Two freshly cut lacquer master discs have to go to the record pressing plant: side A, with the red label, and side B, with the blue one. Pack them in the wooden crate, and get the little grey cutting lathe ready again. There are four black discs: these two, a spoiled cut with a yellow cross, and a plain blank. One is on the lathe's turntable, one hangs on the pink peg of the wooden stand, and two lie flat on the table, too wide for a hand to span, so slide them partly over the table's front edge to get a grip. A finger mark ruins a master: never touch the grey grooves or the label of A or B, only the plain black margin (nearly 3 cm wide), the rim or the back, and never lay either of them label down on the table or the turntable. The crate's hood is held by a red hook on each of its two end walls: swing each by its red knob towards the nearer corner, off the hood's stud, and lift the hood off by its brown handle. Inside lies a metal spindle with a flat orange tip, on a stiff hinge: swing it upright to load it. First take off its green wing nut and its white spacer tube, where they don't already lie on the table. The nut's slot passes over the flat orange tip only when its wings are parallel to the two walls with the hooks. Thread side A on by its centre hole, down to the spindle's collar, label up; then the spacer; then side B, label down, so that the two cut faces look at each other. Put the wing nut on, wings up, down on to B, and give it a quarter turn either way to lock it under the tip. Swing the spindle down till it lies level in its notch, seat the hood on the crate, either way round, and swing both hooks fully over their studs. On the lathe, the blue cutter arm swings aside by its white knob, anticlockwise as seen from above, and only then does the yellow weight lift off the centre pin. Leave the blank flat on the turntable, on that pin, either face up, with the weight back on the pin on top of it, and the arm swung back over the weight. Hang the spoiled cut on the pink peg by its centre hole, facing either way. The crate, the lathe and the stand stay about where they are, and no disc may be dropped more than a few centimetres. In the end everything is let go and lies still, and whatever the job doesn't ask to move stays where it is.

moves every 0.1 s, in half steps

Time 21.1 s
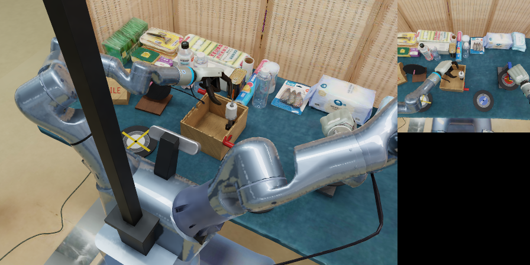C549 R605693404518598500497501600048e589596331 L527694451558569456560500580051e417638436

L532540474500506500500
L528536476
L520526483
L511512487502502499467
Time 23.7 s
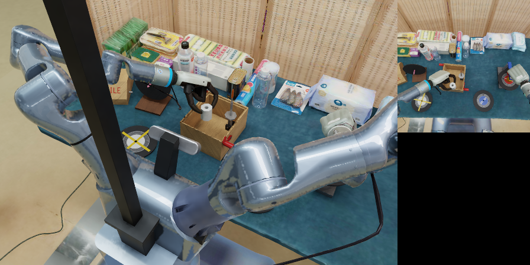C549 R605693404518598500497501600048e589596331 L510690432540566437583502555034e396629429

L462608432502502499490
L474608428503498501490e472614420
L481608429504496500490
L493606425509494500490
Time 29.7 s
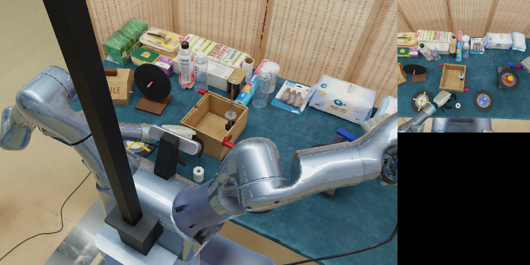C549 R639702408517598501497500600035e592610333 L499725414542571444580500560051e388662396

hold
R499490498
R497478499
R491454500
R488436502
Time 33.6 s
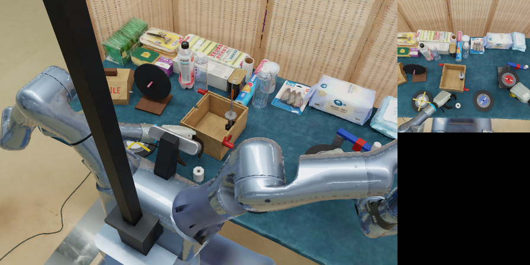C549 R593712379485599496476500597035e591606318 L499725414542571444580500560051e388662396

R467628454
R478614471
R485598485
R492564497
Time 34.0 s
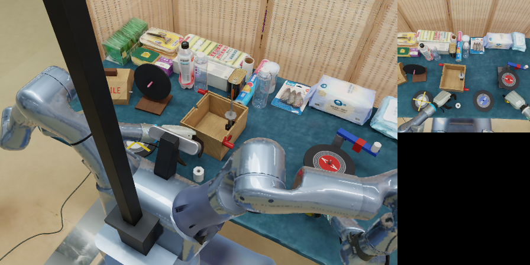C549 R589732373484599497477500597035e592626315 L499725414542571444580500560051e388662396

R495540498
R499516503500500500523
R500504500500500500523
R501500502500500500510
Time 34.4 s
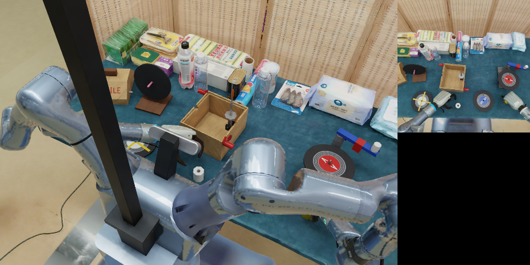C549 R589737373484599496477500597045e591630316 L499725414542571444580500560051e388662396

hold
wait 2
R503484501
R505470502
R511442503
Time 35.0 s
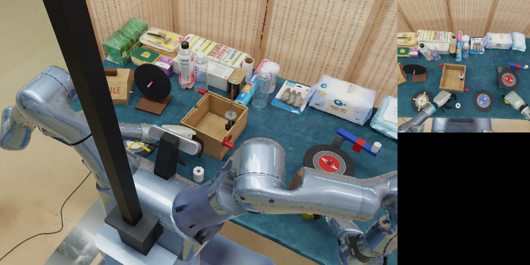C549 R589732373483599496477500597045e592627316 L499725414542571444580500560051e388662396

R514424502
R510446502502482481500
R503478501499464462500
R492490502497458459500
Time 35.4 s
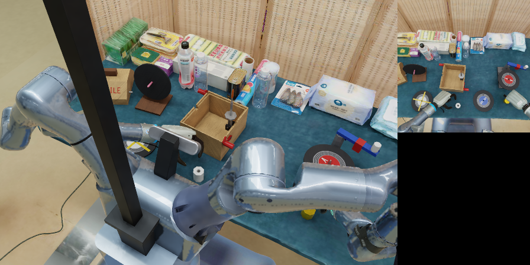C549 R591724374502600495462505592045e593617316 L499725414542571444580500560051e388662396

R496490502498458458500
R497490499498458456496
R498490501496460457500
R497490504497462459500
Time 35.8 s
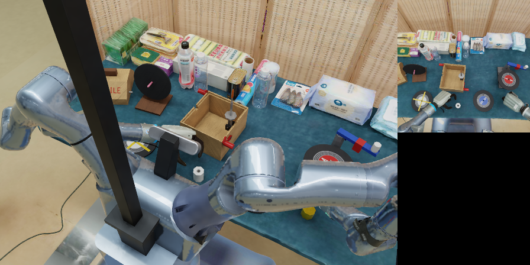C549 R591722374536593499440524576045e593613317 L499725414542571444580500560051e388662396

R500490504498460456500
R500490504496460457500
R501490506496462457500
R502490508497462454500
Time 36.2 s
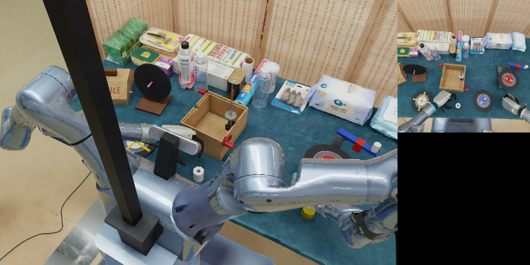C549 R592719376564576513432547556045e592610317 L499725414542571444580500560051e388662396

R501492506495464455500
R503492505493466456494
R503494505493466456494
R503496505493466456500
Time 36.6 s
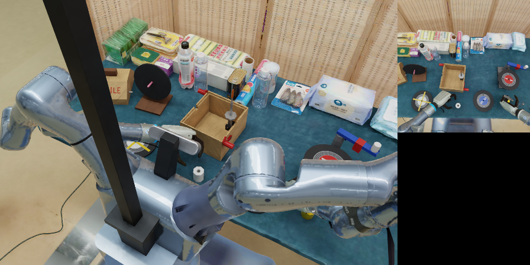C549 R593717379580550532441572535041e592610315 L499725414542571444580500560051e388662396

R502498504491466457500
R499500507492468459496
R499502507492468459500
R497506506490470460500
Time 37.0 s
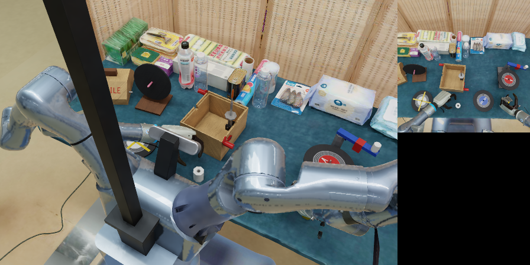C549 R593716381581523554462591517037e592612315 L499725414542571444580500560051e388662396

R496506509490470458500
R493508513490470458500
R491512514489468456500
R489512513489474465500
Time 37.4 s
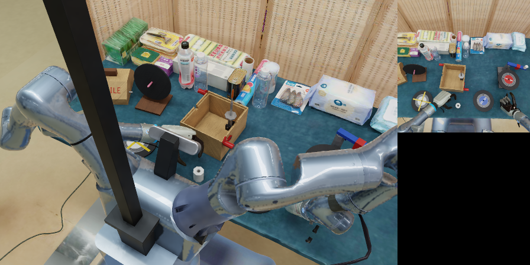C549 R592718384569504572491600503037e593614330 L499725414542571444580500560051e388662396

R489512510491480473500
R491506505495490487500
R496502500
hold
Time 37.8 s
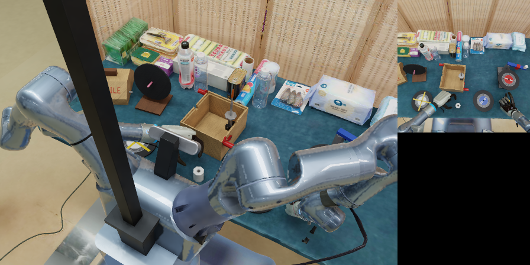C549 R590719385565500576500600500037e592616336 L499725414542571444580500560051e388662396

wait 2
R513500516
R528500533502498499500
R537498541
R535498541
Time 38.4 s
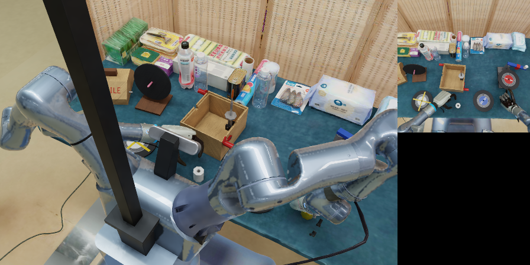C549 R595719389565500576500600500037e591615338 L499725414542571444580500560051e388662396

R520498526500498500466
R510498511502498499466
hold
hold
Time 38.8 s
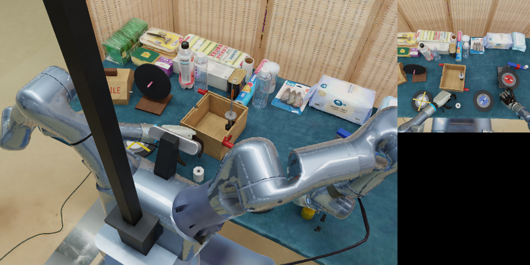C549 R597719393564499577500600501006e591614339 L499725414542571444580500560052e388662396

hold
hold
R503484501
R503470501
R501450502
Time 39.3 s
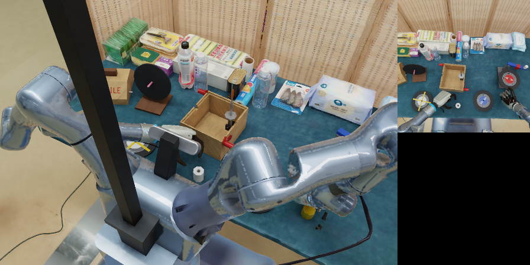C549 R597715393564500577500600501006e591610338 L499725414542571444580500560052e388662396

R501440502
R473434518504476498499
R444432531506450499499
R427428542508440498499
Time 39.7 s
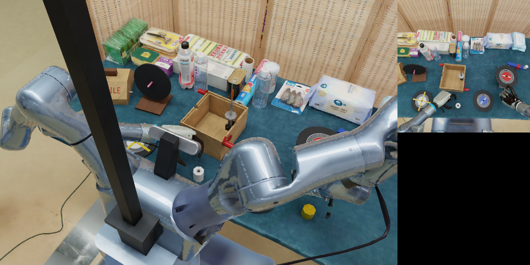C549 R589702398547497588497600504006e589598333 L499725414542571444580500560052e388662396

R427426547508440494499
R420422555507444492499
R413420559506444490499
R405420565505446493499
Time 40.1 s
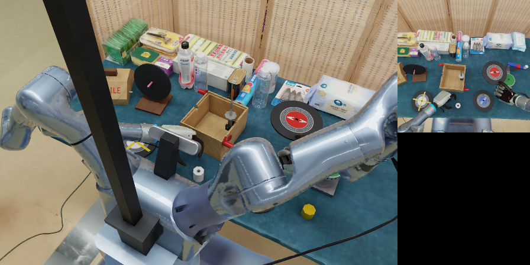C549 R576689407517493598497600507006e585588334 L499725414542571444580500560052e388662396

R405424565503452494499
R402432567503458492499
R400438568501460493499
R395458568497464495499
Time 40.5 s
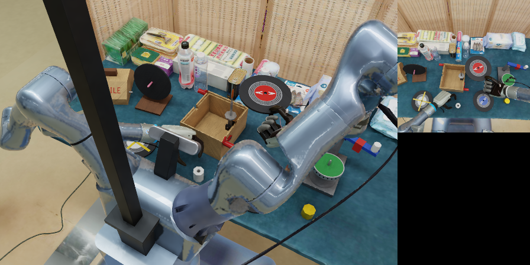C549 R554674423486493599498600506006e572577348 L499725414542571444580500560052e388662396

R390476566495466494499
R404506550491474496499
R424530535488480495499
R460526514492490497499
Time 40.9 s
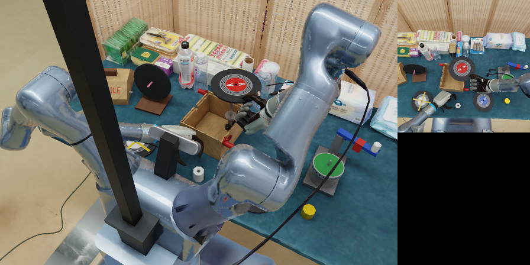C549 R537675433471500596500600500006e561576361 L499725414542571444580500560052e388662396

R483508502499494498499
hold
hold
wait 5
R503504496
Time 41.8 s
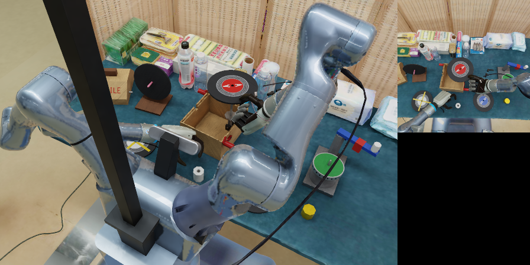C549 R536676433469501595501600500006e561577362 L499725414542571444580500560052e388662396

R503506494504500498499
R504514495
R503518501
R501520502
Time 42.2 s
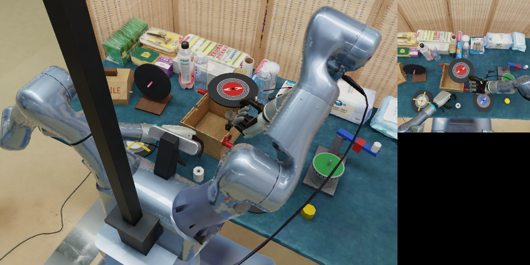C549 R536679432469499595502600501006e563579362 L499725414542571444580500560052e388662396

R501518502
R501512502
R500504500
hold
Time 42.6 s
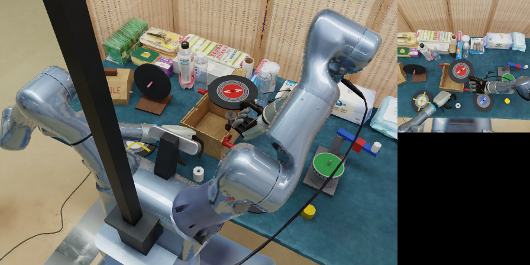C549 R536681432469499595502600501006e565581363 L499725414542571444580500560052e388662396

hold
R501514502
R501528502
R500548500
R500560500
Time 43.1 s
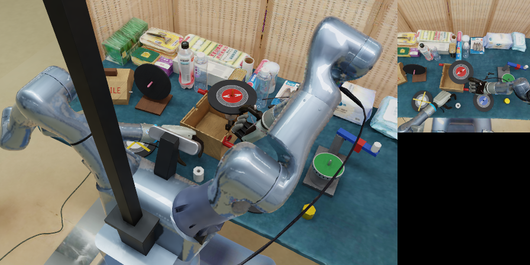C549 R536686432469499595502600502006e567585364 L499725414542571444580500560052e388662396

R502566499
R500564500
R500564500
R500560500
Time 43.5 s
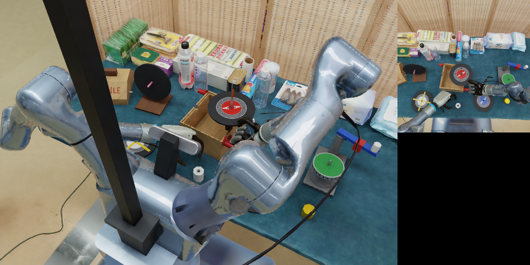C549 R536700432469499595502600501006e572597366 L499725414542571444580500560052e388662396

R500546500
R500532500
R501516502501500502524
R501506502501500502524
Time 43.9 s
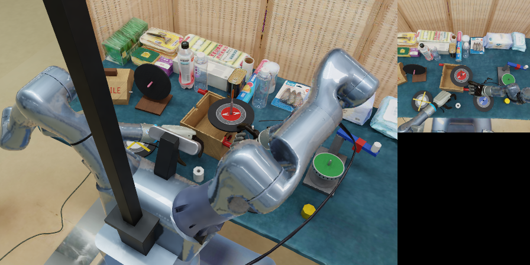C549 R537706432469499595501600501008e574604367 L499725414542571444580500560052e388662396

R500500500500500500513
R497500499500500500505
hold
hold
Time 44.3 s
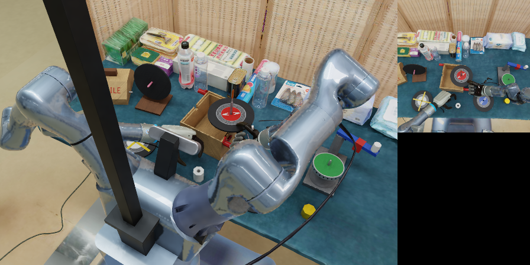C549 R536706432469499595501600502018e575604366 L499725414542571444580500560052e389663395

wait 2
R507502483 L505510493499496498500
R513502464 L510520484499490498500
R518500452 L517532471499486498500
R519498450 L523540466501486497500
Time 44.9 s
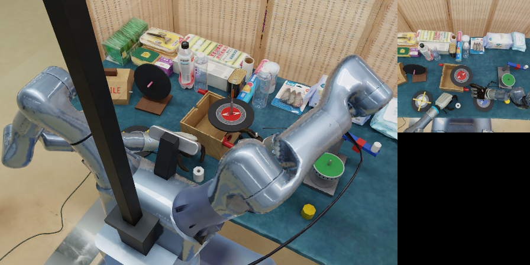C549 R539706424469499595501600502018e579604361 L502730410547571447575499566052e392668385

R511498469 L521534471499492498500
R504500491 L518522479
L509510491500500500466
L503504494500500500466
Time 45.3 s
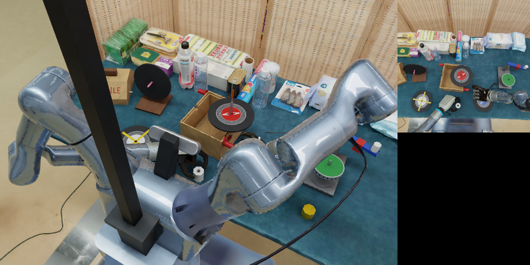C549 R540706422470499595501600501018e582604358 L505734407549570448574499567038e396672376

L499502498500500500488
L501500497500500500493
L500500500500500500493
L500500500500500500493
R527506495494510510509 L500490500
R551514489486520521509 L500480500
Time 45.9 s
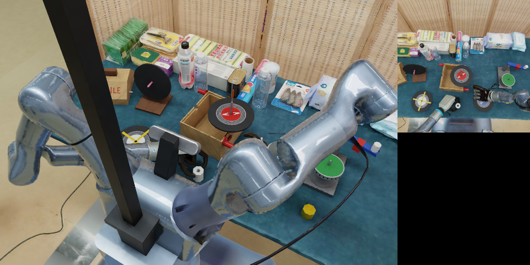C549 R543707421475501597496600498022e581604358 L505733407549570448574499568033e395671377

R566518488480532526514 L499460498
R561516487478538532512 L499448498
R548512489476540533515 L483434541493500504490
R537512490476542533511 L464426582486498507490
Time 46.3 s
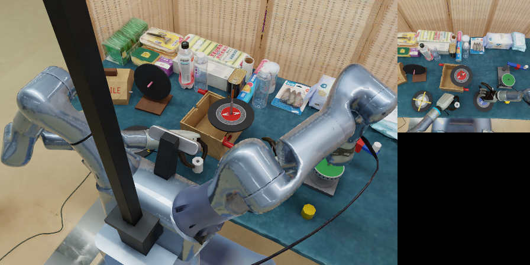C549 R555711418502515599471595486037e581606359 L503721411549568445574502568033e391664391

R521508493478542532514 L459422607485494510490
R517510493478544532511 L467420601484496508490
R511508494477544530513 L480418600486496507490e506350632
R506508495476544528510 L490414602489496506490e523340610
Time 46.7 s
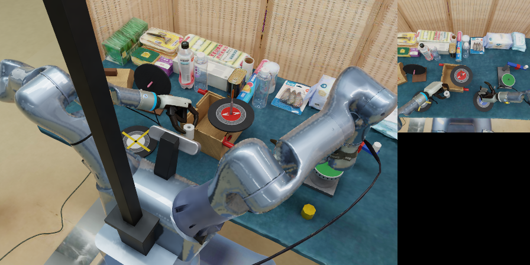C549 R559713416528536589446582484050e581607359 L497705432548563439570515570033e389639420

R497506495477544530512 L515414598498498505490
R497506495479546529509 L534414595501496502490
R495508496478546527511 L571422571511498494490
R496510497476546528509 L593436558520498492490
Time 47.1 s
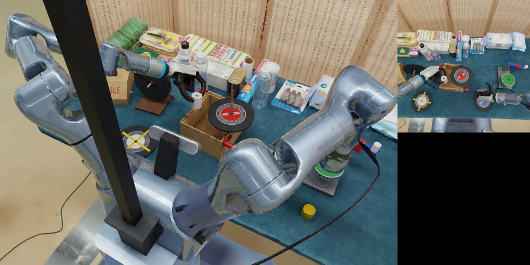C549 R559715415546557568426567494060e581607360 L506689450549566443568511572033e399620432

R495510498478546527512 L597456526521498489490
R492510497480546526510 L584472515524498490490
R491512496479548529511 L545488504512500494490
R494514497479548529509 L514492502
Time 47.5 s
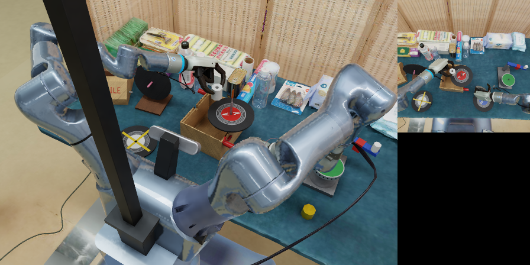C549 R557718414551576540414550513070e581607360 L520684452553569451568499573033e407627436

R495516496478548527510 L500498504
R498518492478548527509
R499520494480548526506
R501522493480548526500
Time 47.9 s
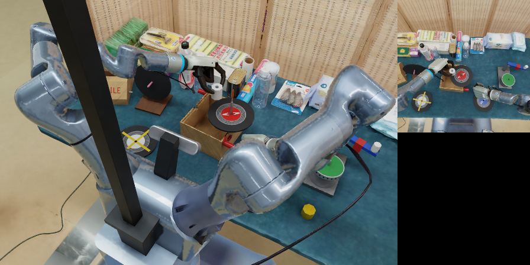C549 R557721413543590510415537537076e581608360 L520684453553569451568499573033e407627436

R501524493481550528500
R505524493481550528500
R508524494482548525500
R511524494485544523500
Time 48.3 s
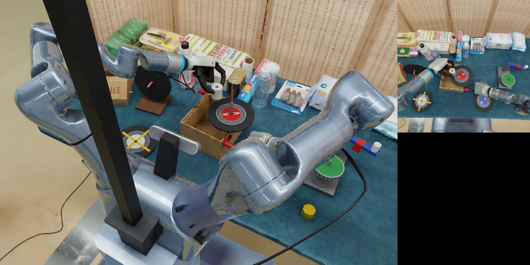C549 R558726411526596487424528558076e582611360 L520684453553569451568499573033e407627436

R506518495489532517500
R505512497492520511500
R501504502497510506500
R504502503
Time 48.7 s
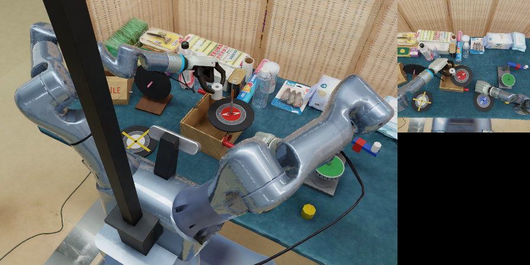C549 R558728410513597478432525569076e582613359 L520684453553569451568499573033e407626436

hold
hold
L510464502501504502490
L518426504501510502490
L547408482500508500490
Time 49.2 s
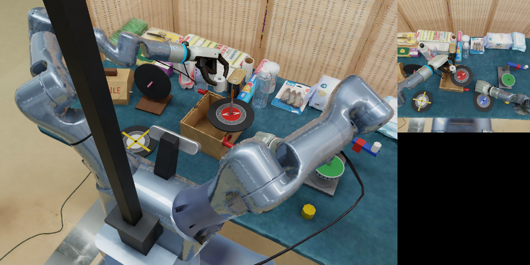C549 R558728410513597478432525569076e582613359 L523674453551570450570499571033e410618438

L565412460
L554470456502498499490
L533524476504492498490
L511546490500492500490
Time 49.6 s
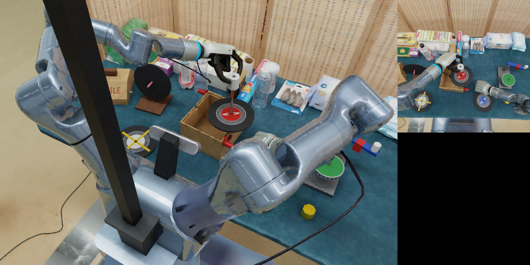C549 R559728410513597478432525569076e582613359 L531669447553570452569498573033e419614440

L502532495e508522503
L499526498e503510501
L501526497
L503514496
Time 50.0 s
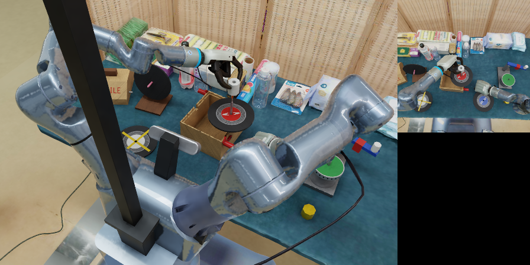C549 R559728410513597478432525569076e582613359 L532674447554569452568498573033e420619440

L499508498
hold
hold
L501504497
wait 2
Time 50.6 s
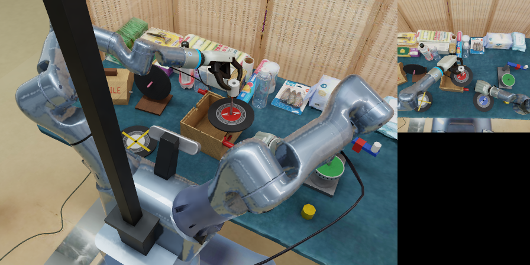C549 R559728410513597478432525569076e582613359 L532675447554570452568498573033e420620440

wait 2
L500518500
L500538500
L498560501
L500570500
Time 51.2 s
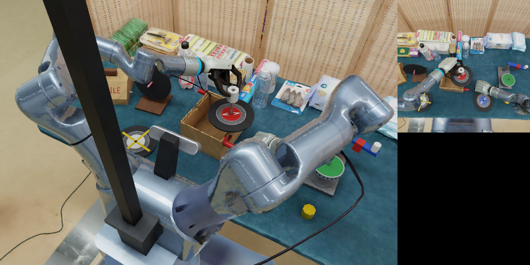C549 R559728410513597478432525569076e582613359 L532682447554570452568498573033e421626440

L499572498
L501570497
L501554497
L499540498
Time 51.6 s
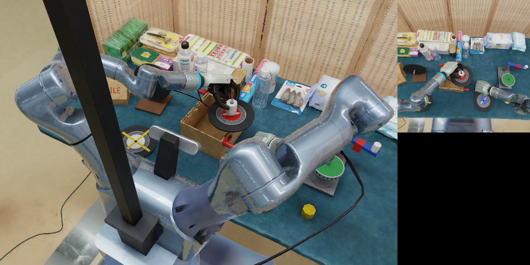C549 R559728410513597478432525569076e582613359 L532696447554570452568498574033e420639437

L502518499500500500525
L500506500500500500525e504496503
L500498500500500500512
hold
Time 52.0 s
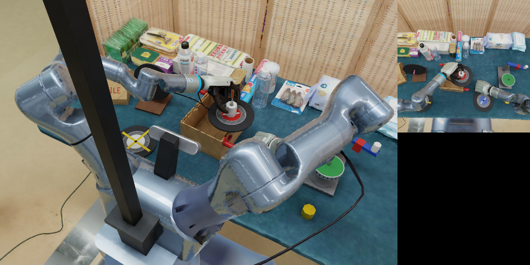C549 R559728410513597478432525569076e582614359 L532698447554569452568498574045e420639436

hold
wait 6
R502524495 L488484511
R504550491502500499500 L475468522
R501542488 L467458533
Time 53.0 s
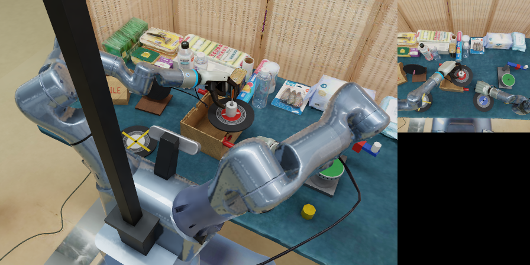C549 R559734409514597478432525569077e582618359 L529694449553570452568498573045e418635437

R498520492 L465456532
R500504487 L481472519
R501502475 L495492507
R500500453
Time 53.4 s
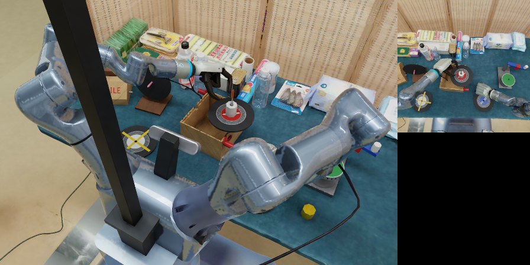C549 R559736405514597479432525569077e584620357 L525690453553570452568498573045e414629438

R502500438
R502500429
R501500428
R499500428
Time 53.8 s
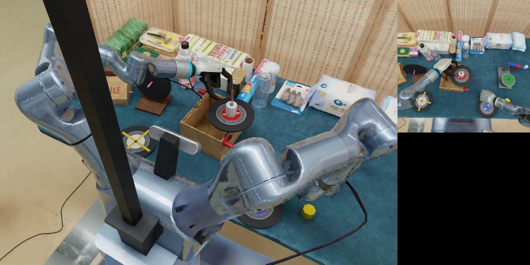C549 R559736392514597479432525569077e587620350 L525690453553570452568498573045e414629438

R500500430
R499500437
R501500445
R499490476
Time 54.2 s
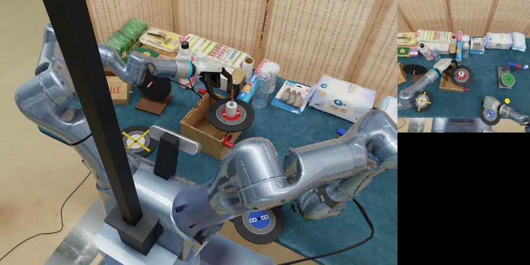C549 R559735381514597479432525569077e590620344 L525690453554570452568498574045e414629438

R500480500
R500484509
R499494503
hold
